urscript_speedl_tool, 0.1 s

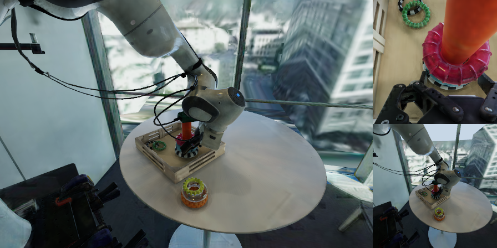R 20 452 624, -37 83 42, 76 2 64, 87. Camera 489, 0 47 88, 100 0 0

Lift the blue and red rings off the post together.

speedl(in_tool([0.000, 0.000, 0.000, 0.00, 0.00, 0.00]), a=5)
rq_move(0)
